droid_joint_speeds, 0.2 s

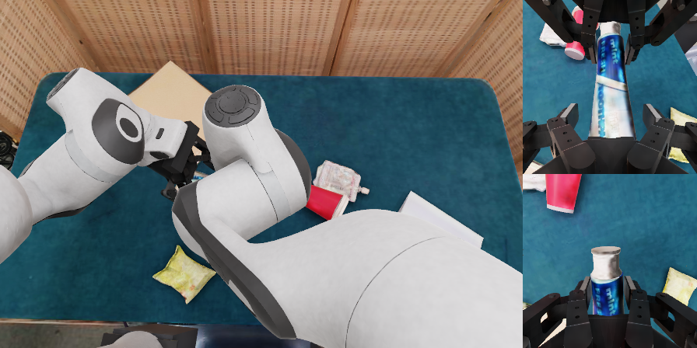R joints 21 -6 17 -141 3 136 92, 366 39 188, 0 0 -100, -98 19 0, 36. L joints -1 -10 -2 -150 -44 125 82, 381 118 183, -12 -56 -82, -98 17 3, 74. Camera 143 -20 861, 37 4 -93, 10 -99 0

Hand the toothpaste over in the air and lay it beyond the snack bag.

[0.00, 0.00, 0.00, 0.00, 0.00, 0.00, 0.00, 1.00, 0.00, -0.02, 0.00, -0.02, -0.01, 0.02, 0.01, 0.59]
